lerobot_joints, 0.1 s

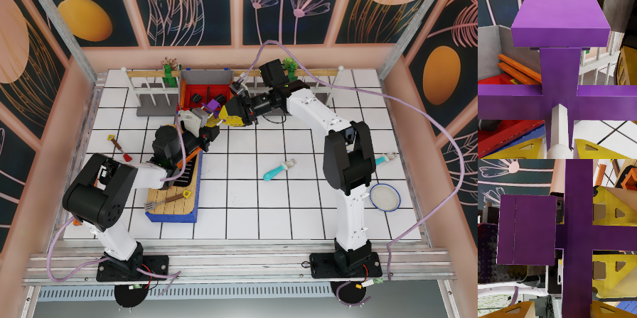R joints 24 121 103 -36 -75 28, 370 36 220, -25 94 -22, 20 -17 -97, 28. L joints -24 99 36 61 19 -1, 396 69 177, 73 -68 -3, -68 -73 3, 11. Camera -164 1 945, 48 0 -88, -1 -100 0
{"right_j1.pos": 23.8, "right_j2.pos": 120.9, "right_j3.pos": 102.7, "right_j4.pos": -35.9, "right_j5.pos": -74.6, "right_j6.pos": 27.8, "right_grip.pos": 30, "left_j1.pos": -24.3, "left_j2.pos": 98.8, "left_j3.pos": 36.3, "left_j4.pos": 60.9, "left_j5.pos": 19.0, "left_j6.pos": -1.1, "left_grip.pos": 12}

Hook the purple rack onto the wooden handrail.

{"right_j1.pos": 23.8, "right_j2.pos": 120.9, "right_j3.pos": 102.6, "right_j4.pos": -36.7, "right_j5.pos": -74.7, "right_j6.pos": 27.9, "right_grip.pos": 30, "left_j1.pos": -24.4, "left_j2.pos": 98.6, "left_j3.pos": 36.1, "left_j4.pos": 62.0, "left_j5.pos": 19.3, "left_j6.pos": -0.9, "left_grip.pos": 0}
